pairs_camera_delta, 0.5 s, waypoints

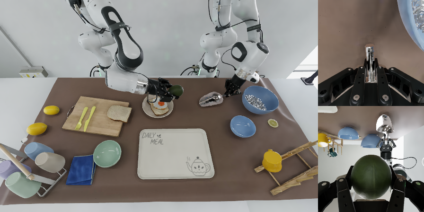R 89 -69 774, 91 16 38, -10 -80 59, 62. L 449 -75 998, -17 62 77, 29 78 -56, 17. Camera 795, 1 -59 -81

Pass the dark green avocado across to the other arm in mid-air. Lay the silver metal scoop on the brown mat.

R: position x=+6 y=+0 z=-5 rotation rx=+0.2 ry=-0.1 rz=-0.9 grip=-40 | L: position x=-2 y=+0 z=+0 rotation rx=+0.0 ry=-0.4 rz=-0.1 grip=-17
